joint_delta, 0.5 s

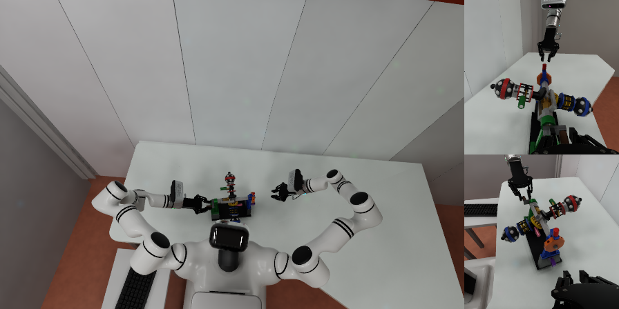R joints 63 51 -1 70 -4 51 250, 365 -186 198, 8 63 -77, 99 -12 1, 20. L joints -50 -64 15 -76 -41 -54 160, 294 120 165, 17 -86 -48, -98 -19 0, 26. Camera -161 6 1423, 51 2 -86, 8 -100 3

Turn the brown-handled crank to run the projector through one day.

R500500500500500500500499 L511562522504527433486501
